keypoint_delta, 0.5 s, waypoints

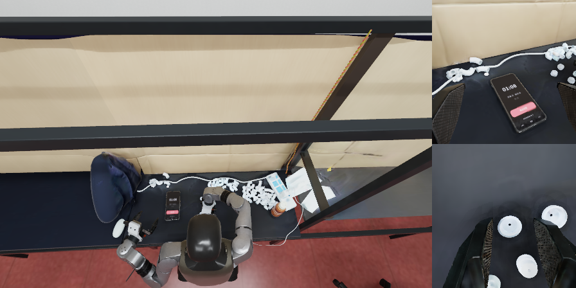R -15 1213 297, -6 94 -34, -98 1 20, 34. L -290 1049 246, 37 23 90, 93 -4 -37, 82. Camera 1233, 2 85 53, 100 -2 0

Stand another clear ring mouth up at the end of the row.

R481449480531511609520515594 L500500500
